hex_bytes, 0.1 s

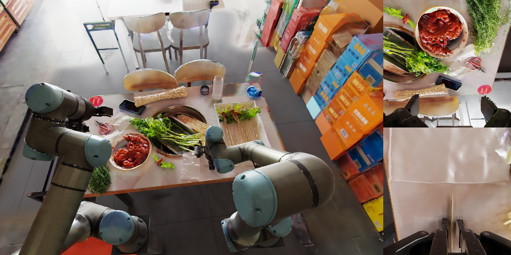R 79 1052 471, 0 100 0, 3 0 100, 14. L -384 640 504, -3 87 50, -100 -1 -4, 88. Camera 1067, -2 83 56, 100 3 0

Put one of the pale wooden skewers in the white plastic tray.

800802807800800800D83800800800800800800000
